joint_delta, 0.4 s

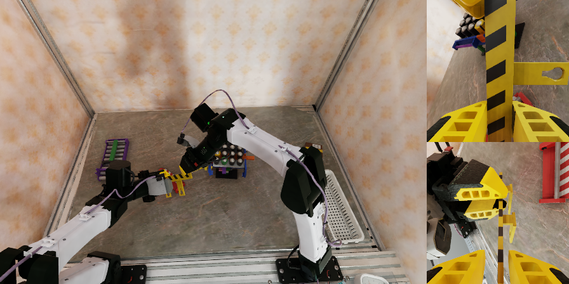R joints 41 118 111 -65 -38 5, 273 74 196, -24 62 -75, 59 -52 -62, 21. L joints -9 65 24 7 36 63, 276 146 136, 53 -72 -45, -78 -21 -59, 21. Camera -119 16 833, 62 -4 -78, -5 -100 2

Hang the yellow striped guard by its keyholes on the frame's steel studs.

R502501498505510503499 L500500500500500500479
